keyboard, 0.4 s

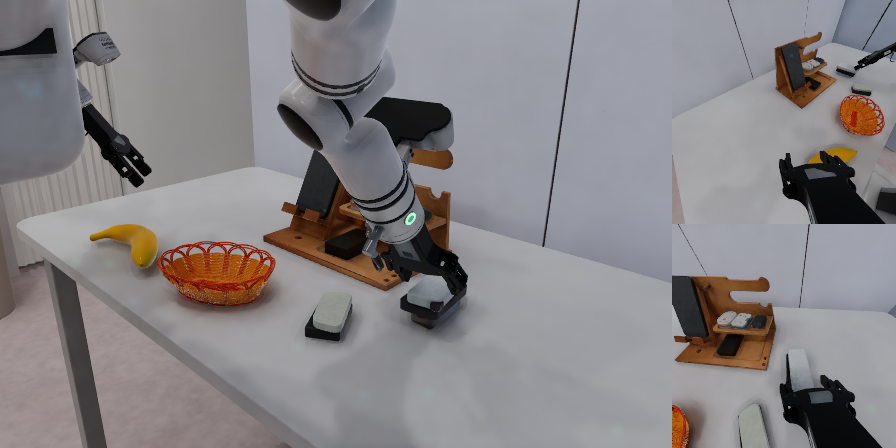R 115 303 608, 37 76 53, 83 0 -56, 61. L -338 252 912, 57 82 7, 12 0 -99, 61. Camera 371, 0 35 94, 100 0 0

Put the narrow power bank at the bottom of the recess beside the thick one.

R> d5 f10 w7
